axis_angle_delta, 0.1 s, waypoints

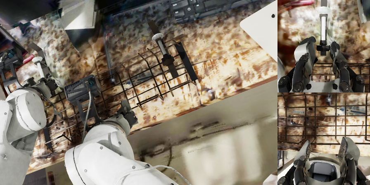R 436 20 46, 64 9 -76, 13 -99 0, 61. L 580 193 44, 68 11 -72, 15 -99 -1, 28. Camera 80 -238 853, 43 21 -88, -19 -93 -31

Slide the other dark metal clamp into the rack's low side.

right position: 0.0 0.0 0.1; rotation: 0.04 -0.52 -0.85 0.3; gripper: 2.1
left position: -2.6 0.1 0.4; rotation: 0.62 0.00 0.79 2.0; gripper: 0.0
